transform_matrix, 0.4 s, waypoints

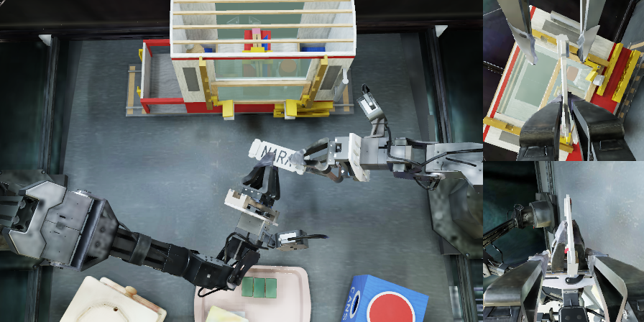R 58 -84 200, 16 89 -42, -5 -42 -91, 38. L 75 -39 172, 90 -42 14, -6 -43 -90, 4. Camera -147 20 976, 26 -1 -96, -2 -100 0
right matrix: 0.987 -0.052 0.155 0.058 -0.163 -0.420 0.893 -0.084 0.018 -0.906 -0.423 0.200; gripper: 0.038
left matrix: -0.438 -0.063 0.897 0.075 -0.801 -0.426 -0.421 -0.039 0.409 -0.902 0.136 0.172; gripper: 0.004

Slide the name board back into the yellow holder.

right matrix: 0.987 -0.051 0.152 0.057 -0.159 -0.425 0.891 -0.087 0.019 -0.904 -0.427 0.196
left matrix: -0.438 -0.063 0.897 0.075 -0.801 -0.426 -0.421 -0.039 0.409 -0.903 0.136 0.172; gripper: 0.000
